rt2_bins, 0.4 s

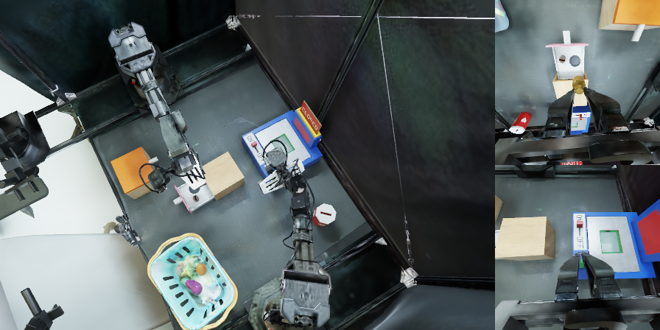R 201 -48 122, 1 74 -67, 100 0 2, 0. L -25 35 169, 0 3 -100, -5 100 3, 18. Camera -33 -301 1193, 15 26 -95, 86 -50 0

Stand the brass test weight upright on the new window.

0 129 122 120 145 128 129 255 171 133 139 128 128 128 206
